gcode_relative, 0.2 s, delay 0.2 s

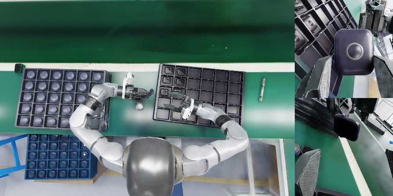R 232 -64 143, 29 96 1, 78 -25 58, 62. L 258 36 139, -5 -97 -22, -56 -15 82, 39. Camera 141 -2 838, 13 5 -99, 2 -100 -4

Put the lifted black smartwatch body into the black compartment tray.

T1 G91 G1 X4.2 Y5.0 Z3.5 A1.3 B0.1 C-1.7 S63.1
T2 G91 G1 X1.3 Y-2.1 Z4.3 A-2.3 B0.7 C0.8 S31.5
